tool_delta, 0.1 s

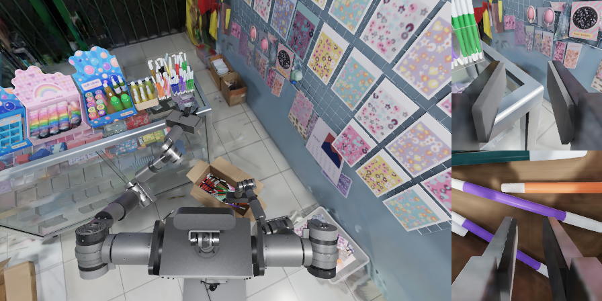R 108 1624 478, -2 100 -5, 100 2 0, 14. L -138 958 765, 32 30 90, 95 -4 -33, 24. Camera 1101, 2 88 48, 100 -2 0

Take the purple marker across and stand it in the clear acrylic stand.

R506504489499501464535 L453545482487500504501
